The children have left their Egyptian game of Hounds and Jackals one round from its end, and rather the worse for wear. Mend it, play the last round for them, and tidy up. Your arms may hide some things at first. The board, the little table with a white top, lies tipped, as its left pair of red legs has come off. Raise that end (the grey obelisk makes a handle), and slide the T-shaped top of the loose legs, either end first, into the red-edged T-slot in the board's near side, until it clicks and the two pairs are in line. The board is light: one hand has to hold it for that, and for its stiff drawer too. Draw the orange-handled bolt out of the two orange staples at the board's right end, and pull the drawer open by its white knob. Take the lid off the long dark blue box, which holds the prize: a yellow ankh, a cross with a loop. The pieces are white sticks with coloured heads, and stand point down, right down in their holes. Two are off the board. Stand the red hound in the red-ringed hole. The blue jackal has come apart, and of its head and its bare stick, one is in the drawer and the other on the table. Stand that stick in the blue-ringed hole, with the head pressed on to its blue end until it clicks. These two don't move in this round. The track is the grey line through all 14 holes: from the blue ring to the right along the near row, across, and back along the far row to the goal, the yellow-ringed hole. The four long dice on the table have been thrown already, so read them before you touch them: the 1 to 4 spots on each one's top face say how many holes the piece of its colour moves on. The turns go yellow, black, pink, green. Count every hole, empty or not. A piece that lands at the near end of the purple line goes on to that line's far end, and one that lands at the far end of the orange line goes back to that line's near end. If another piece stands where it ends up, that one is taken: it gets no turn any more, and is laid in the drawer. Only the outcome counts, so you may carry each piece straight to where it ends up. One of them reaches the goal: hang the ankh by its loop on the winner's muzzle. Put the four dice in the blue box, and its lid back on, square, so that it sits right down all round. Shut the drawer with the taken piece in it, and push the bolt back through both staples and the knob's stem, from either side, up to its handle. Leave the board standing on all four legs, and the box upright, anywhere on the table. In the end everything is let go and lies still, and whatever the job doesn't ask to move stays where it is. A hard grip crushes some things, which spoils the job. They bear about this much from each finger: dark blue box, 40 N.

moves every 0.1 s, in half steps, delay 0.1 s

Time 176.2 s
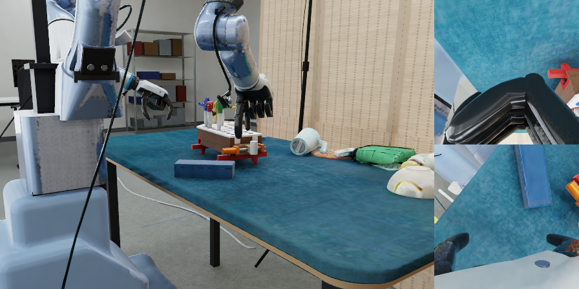C510 R516528475473595513528495596094e510427429 L448530574524582447591500541064e379437596

L500500500500500500527
L500500500500500500512
L500500500500500500505
hold
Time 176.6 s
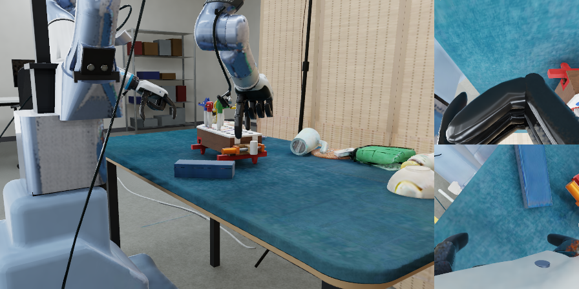C510 R516528475473595513528495596095e510427429 L448530574524582447591500541094e379437596

hold
hold
hold
hold
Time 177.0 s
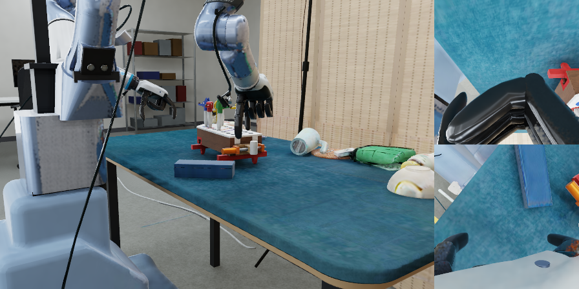C510 R516528475473595513528495596095e510427429 L448530574524582447591500541094e379437596

hold
hold
hold
hold
